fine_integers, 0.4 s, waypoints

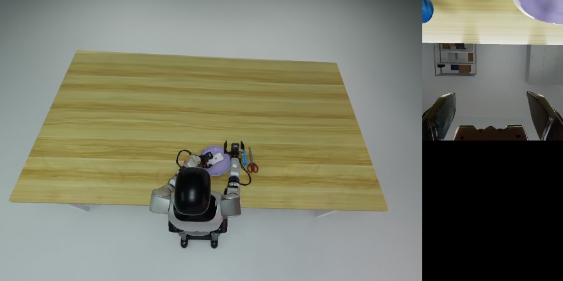R 423 -180 104, 98 1 -21, -1 100 -2, 80. L 327 -45 20, 33 -53 -78, 86 52 1, 47. Camera -168 -50 1225, 47 0 -88, 4 -100 2
42315,-17998,10423,-209,17810,-79,7980,32715,-4481,1968,12405,21828,-4203,4671

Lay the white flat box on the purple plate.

42317,-18016,10423,-205,17812,-83,7980,32468,-4748,1645,12335,21963,-4315,239
